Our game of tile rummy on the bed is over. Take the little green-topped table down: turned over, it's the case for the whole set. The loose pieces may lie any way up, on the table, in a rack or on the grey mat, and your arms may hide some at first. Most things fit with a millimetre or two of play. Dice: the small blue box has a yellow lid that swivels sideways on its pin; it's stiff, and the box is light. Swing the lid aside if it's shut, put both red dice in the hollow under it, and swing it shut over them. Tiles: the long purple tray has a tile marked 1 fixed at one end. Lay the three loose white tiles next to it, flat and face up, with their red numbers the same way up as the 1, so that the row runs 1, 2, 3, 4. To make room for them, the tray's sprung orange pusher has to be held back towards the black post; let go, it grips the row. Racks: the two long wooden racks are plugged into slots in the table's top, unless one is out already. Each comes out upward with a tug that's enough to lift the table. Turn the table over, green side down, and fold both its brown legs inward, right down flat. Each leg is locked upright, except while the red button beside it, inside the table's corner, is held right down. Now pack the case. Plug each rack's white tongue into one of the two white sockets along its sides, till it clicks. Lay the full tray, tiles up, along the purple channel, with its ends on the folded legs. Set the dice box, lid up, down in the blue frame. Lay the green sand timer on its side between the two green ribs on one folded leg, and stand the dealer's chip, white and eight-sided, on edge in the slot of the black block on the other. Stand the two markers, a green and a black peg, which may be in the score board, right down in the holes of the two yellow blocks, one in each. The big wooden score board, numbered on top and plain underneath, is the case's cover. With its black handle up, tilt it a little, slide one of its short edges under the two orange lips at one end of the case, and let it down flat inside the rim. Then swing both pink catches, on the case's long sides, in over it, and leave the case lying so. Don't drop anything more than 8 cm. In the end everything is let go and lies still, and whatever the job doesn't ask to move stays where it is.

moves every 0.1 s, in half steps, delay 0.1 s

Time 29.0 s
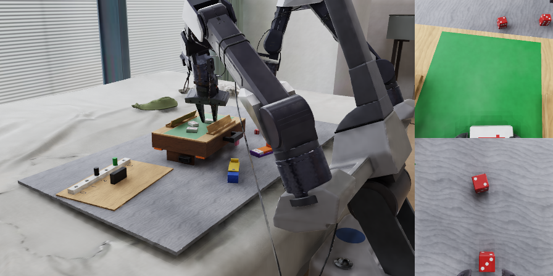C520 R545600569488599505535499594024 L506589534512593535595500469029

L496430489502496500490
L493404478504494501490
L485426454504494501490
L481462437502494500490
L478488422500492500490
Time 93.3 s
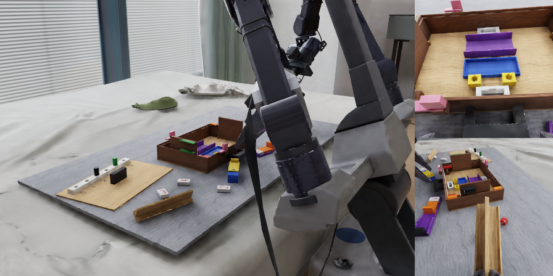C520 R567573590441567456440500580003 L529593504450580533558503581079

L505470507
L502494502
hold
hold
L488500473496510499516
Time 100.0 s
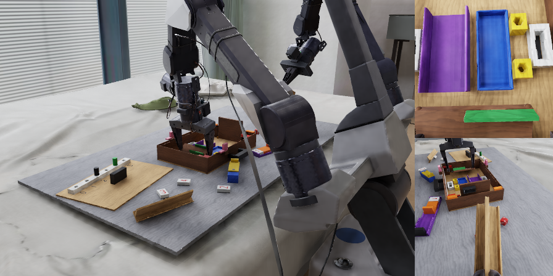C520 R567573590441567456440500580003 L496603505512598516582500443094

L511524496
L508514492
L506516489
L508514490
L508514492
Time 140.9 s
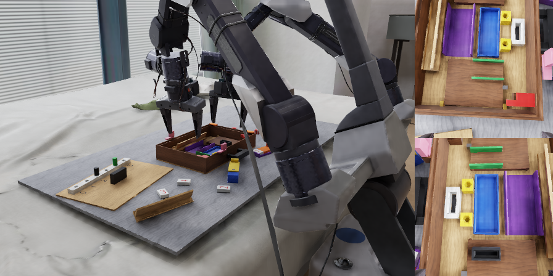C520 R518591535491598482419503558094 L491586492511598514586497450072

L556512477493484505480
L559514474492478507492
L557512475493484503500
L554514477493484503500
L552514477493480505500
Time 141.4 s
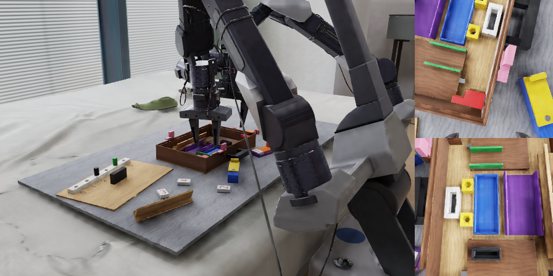C520 R518591535491598482419503558094 L505590485506600507594497467043

L555514475493484503500
L534508487498492502500
L526506491498494502500
L524506491497490503500
L529506490496492501500
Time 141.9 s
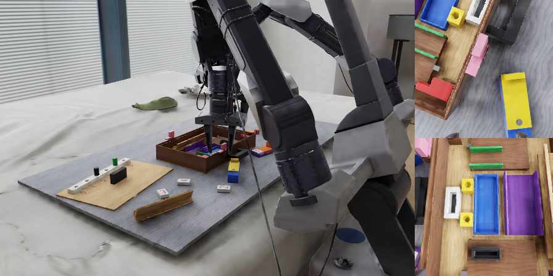C520 R518591535491598482419503558094 L513593480502600503598499480043

L524506491496496501500
L518506492498496502500
L518506492498496502500
L516506493498496502500
L517506496498496500500
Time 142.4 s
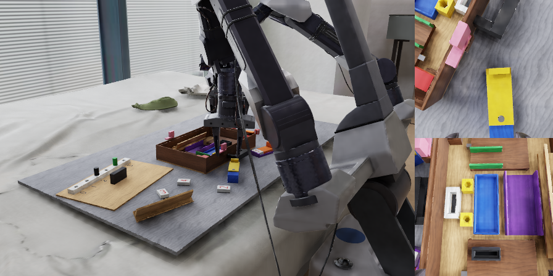C520 R518591535491598482419503558094 L518594478500600501599500486043

L516506493498496500500
L511502496
L506502499
hold
hold
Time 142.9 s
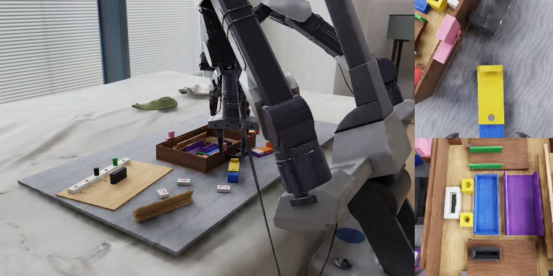C520 R518591535491598482419503558094 L520595477500600500599500489043

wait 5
R518494522 L502518509
R533488546 L504538519
R541484558 L506546520
R539482564 L504538511
R542480562 L499528504
R540482560 L498522502498502500500
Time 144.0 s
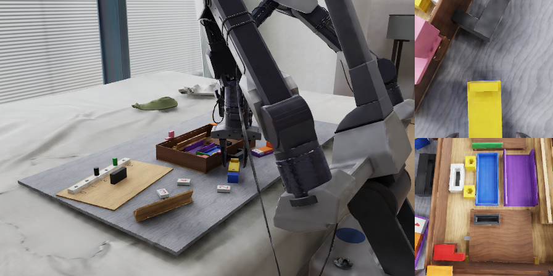C520 R525588545491598482418503557094 L521602481500600500599500489043

R540482560 L496516501
R544484561 L496512501
R541484558 L495508503
R523490536 L496504501502498500460
R510496512 L498502502502498500460
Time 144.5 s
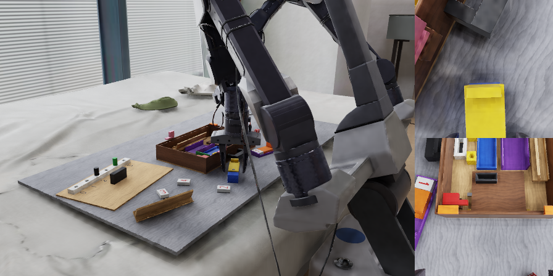C520 R534585559490598482419503558094 L521605481500600499599500488036

R506502501 L496500501500500500472
R504504499 L498500500500500500475
R504502499 L498500500500500500475
R505502497 L498500500500500500475
R505502497
R502502498
R502504498 L498480500
R502502498 L498460500
R504504499 L497436503502504500490
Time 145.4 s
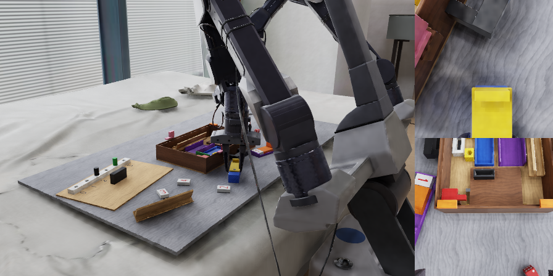C520 R534584560490598482419503559094 L521604480500600498599500488026

R504504499 L496422509505506503490
R502502498 L498416510505508503490
R502502498 L498442508506504501490
R502502498 L492450527505508503490
R503504497 L485446540505514505490
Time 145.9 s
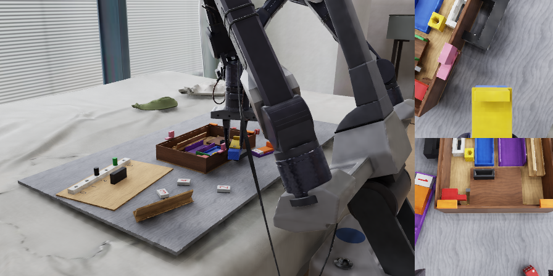C520 R534584560490598482419503559094 L521589481499600500598501483026

R503504497 L485442550507518506490
R502502498 L481464559507518506490
R504502499 L476484571507518504490
R502504498 L476498575505518505490
R502502498 L482504543499510504490
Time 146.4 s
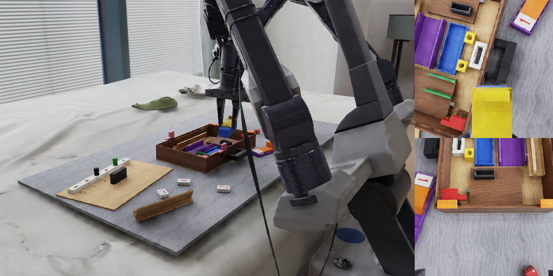C520 R534584560490598482419503559094 L516580495495600506594507467026

R502502498 L482504545501510504490
R502502498 L477504557501516504490
R502502498 L471502576505516505490
R502502500 L480504547502510502490
R502502500 L480518543501510504490
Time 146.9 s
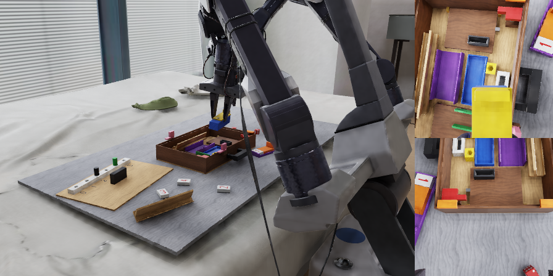C520 R534584560490598482419503559094 L512580509492599510589512456026

L479530551501516506490
L474534562505518505490
L484550535502512502490
L491554512502506502490
L496550499
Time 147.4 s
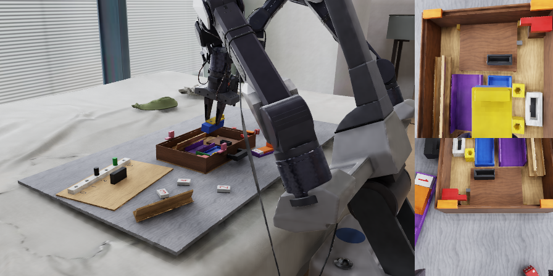C520 R534584560490598482419503558094 L508587520489598514583517446026

L499540496500504502490
L496532499
L496524499500502500490
L496520499
L496512499
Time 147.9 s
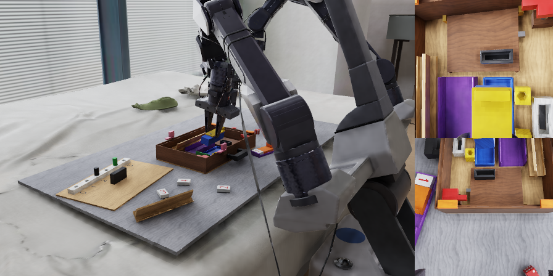C520 R534584560490598482419503558094 L508596520488598514581518444026

L496512499
L496512499
L496516499
L498518498
L498512498
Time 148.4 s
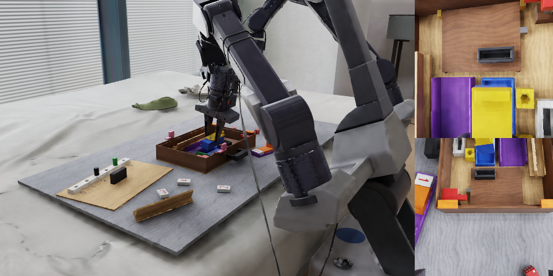C520 R534584560490598482419503558094 L508599520488598514581518444026

L497504497
L496500501
L496500501
hold
hold
hold
L496500499
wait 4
L502504500
L506510501498496502490
L504512501
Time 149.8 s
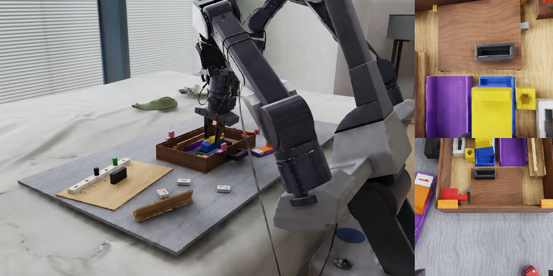C520 R534584560490598482419503558094 L507600520489598514581517444026

L504516501
L504510499
L505506495
L504502493
L504500491
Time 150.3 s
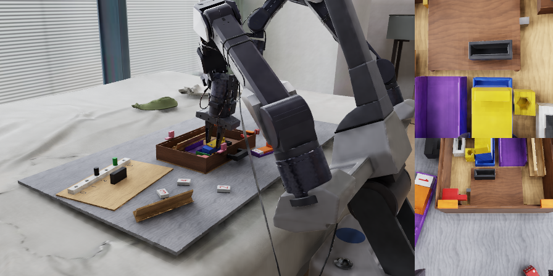C520 R534584560490598482419503558094 L508603519488598513582517445026

L501500496489500494490
L500504500481500486490
L495510505479500483490
L495518505481498486490
L497518505489498494490
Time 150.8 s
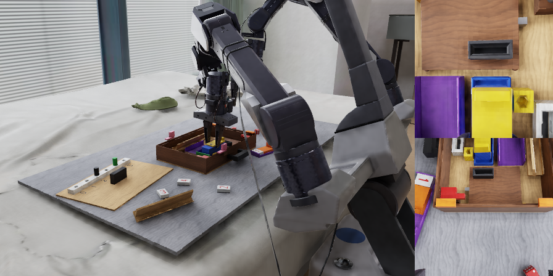C520 R534584560490598482419503558094 L508603519497600502582504443026

L501516506
L501510504
L500506500
L500506500
L500506502
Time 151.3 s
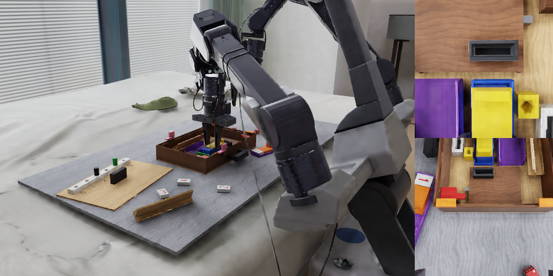C520 R534584560490598482419503558094 L508605520499600499582500443026

L500504502
L500506500
L500504502
L500504502
L500506500
L500504502
L500504502
L500504502
L500504502
L500502500
L500500500
L500500500500500500514
L500500500500500500508
L500500500500500502506
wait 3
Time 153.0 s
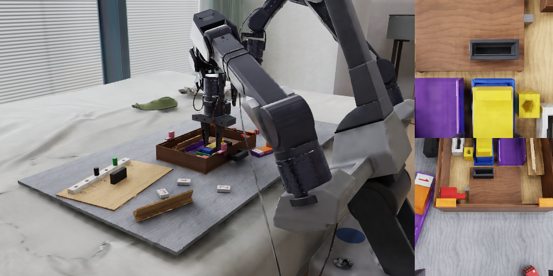C520 R534584560490598482419503558094 L508605520499600498582500443034

L502490502
L502480502
L502458500
L503440503
L505448513511500494500
L510468521521502486500
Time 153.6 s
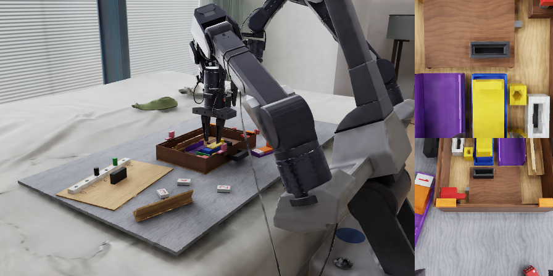C520 R534584560490598482419503558094 L508598520499600499582500443034

L513482517522502484500
L507484516521500486500
L502488509512500492500
L496492499
L498496500
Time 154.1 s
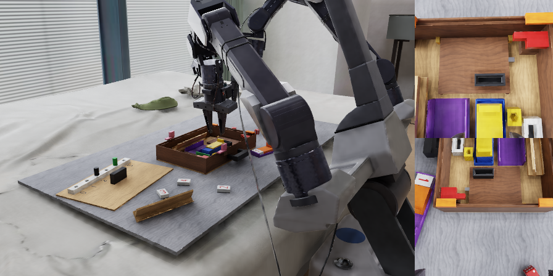C520 R534584560490598482419503558094 L511594523510599513582500442034

hold
hold
L508520510
L516540522
L515544518
L515542505
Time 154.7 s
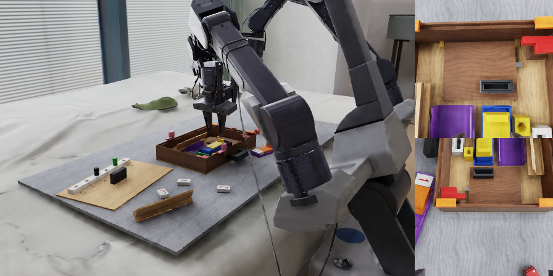C520 R534584560490598482419503558094 L511597526509599514582500443034

L508522502500500500466
L504506501500500500466
L502500500500500500480
L502500500500500500482
L502500500500500500482
L502500500500500500482
L495500503500484500490
L490500506500468500490
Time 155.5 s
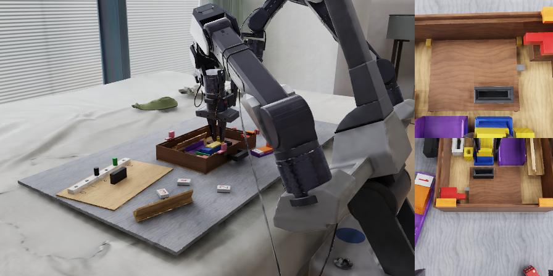C520 R534584560490598482419503558094 L512601527510599514583500444020

L486500509502462500490
L484500509502462500490
L482500506500460500490
L482500506500460500490
L483500504500462500490
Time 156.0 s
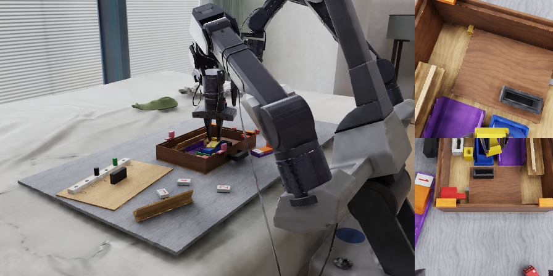C520 R534584560490598482419503558094 L509601528504599516597500476020

L483498502502462500490
L483498502502462500490
L483500502502462500490
L482500500500462500490
L482500500500462500490
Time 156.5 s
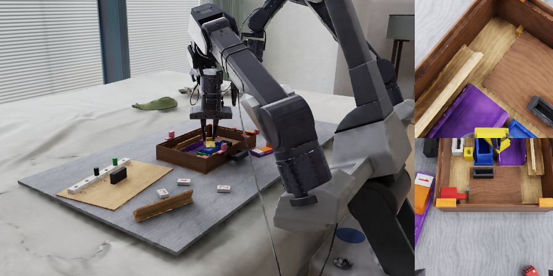C520 R534584560490598482419503558094 L505601528498599516599501510020

L482500496500462500490
L484498497502460500490
L483500494502460500490
L482500496502462500490
L485500495502462500490
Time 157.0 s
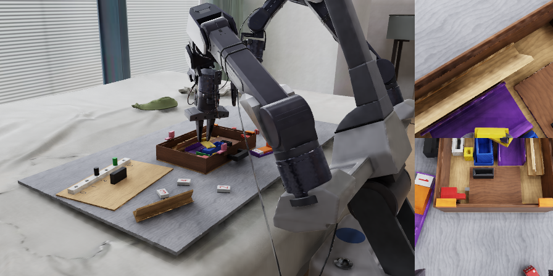C520 R534584560490598482419503558094 L501601527492599514590501544020

L485500495502462500490
L483500492502460500490
L486500491502460500490
L486500491502462500490
L486500491500462500490
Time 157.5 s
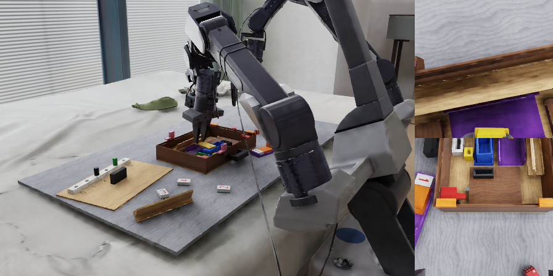C520 R534584560490598482419503558094 L498601525487599511569501572020

L488500489500460500490
L488500489500460500490
L493498494502478500514
L496498499502494500511
L498500502502498500508
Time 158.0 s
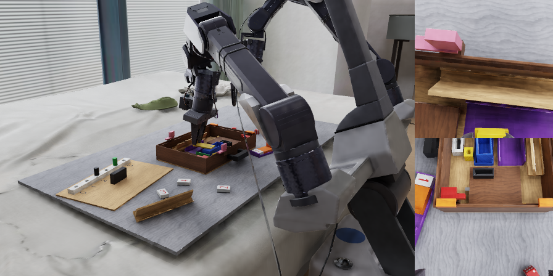C520 R534584560490598482419503558094 L496601522484599507547501588025

hold
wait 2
L500486498
L503474497
L516458493
L529448488
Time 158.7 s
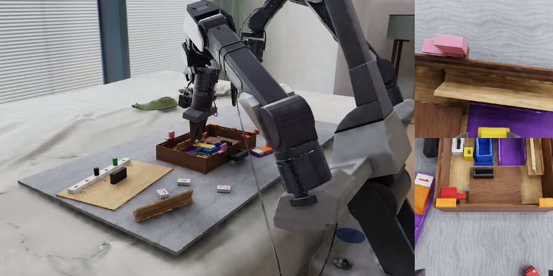C520 R534584560490598482419503558094 L495599522484598508545500589029

L526462491
L513480499
L502496500
L504502499
L504502499
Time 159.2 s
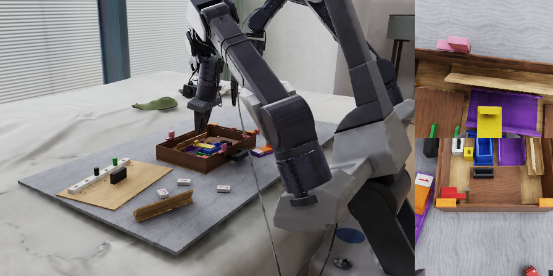C520 R534584559490598482419503558094 L498593521484598509546500589029

L504502499
L503502497
L502502498
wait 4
R492514519502486500460
R484526537504470501460
R476536552506468499460
R478540553505468497470
R487530532502482498482
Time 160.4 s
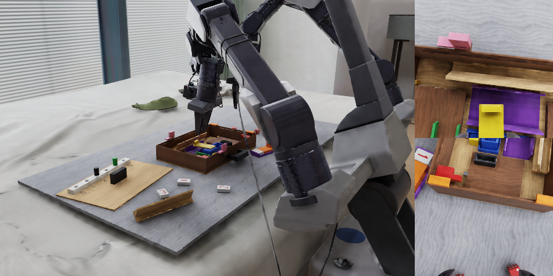C520 R531588566493598483408500539044 L499593520484598508546500589029

R487526530502486498494
R485524530504478499500
R485524533504480499500
R493518521502490498500
R494516517502492498500
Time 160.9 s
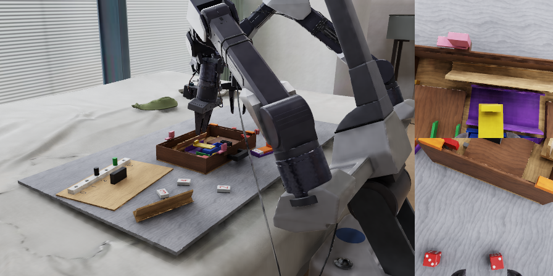C520 R528593573496599485403500523032 L499593521484598508546500589029

R492512519502490500500
R492514519502490500500
R494514517502492498500
R495512515502492498500
R495512515502492500500
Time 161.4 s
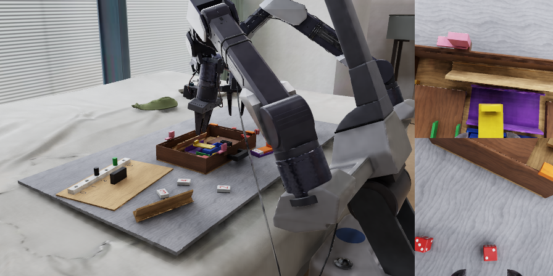C520 R527595576497599486401500514032 L499593521484598508546500589029

R495510515502492500500
R497508514
R498506508
R499504504
hold
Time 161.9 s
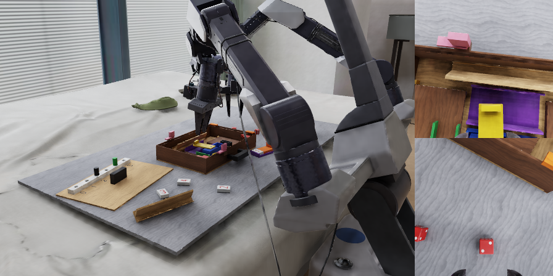C520 R526597578498599486400499510032 L499593521484598508546500589029

hold
hold
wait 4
R500518490500498498500 L485492476
R498534479 L467484452
R498544471 L455476443
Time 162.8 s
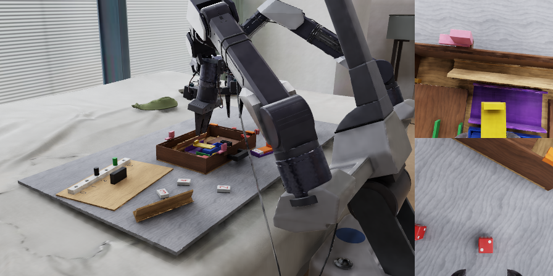C520 R525599578498599487400499510032 L498593518485599507547501588029

R502538472 L446470445
R502530482 L451470444
R502522490 L455474443
R502516492 L453474445
R502512492 L451474442
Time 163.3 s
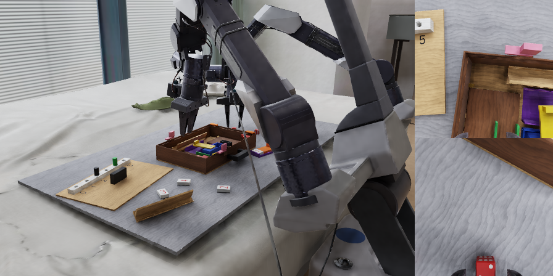C520 R525606575499599487400500509032 L488588504485599507547501588029

R499510494 L453474443
R501506494500498500468 L470482467
R501504494500498500468 L486490489
R501502494498498500483 L496496499
R501500494498500500487
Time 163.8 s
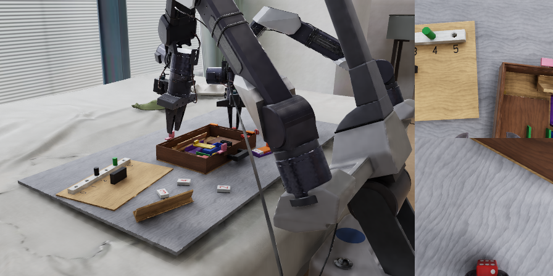C520 R525607575499599487400500509014 L482584496484598508546501589029

R501500496500500500487
R499500496500500500487
R501500496
R499500496
R499480496
R501462494
R496438489500504502490
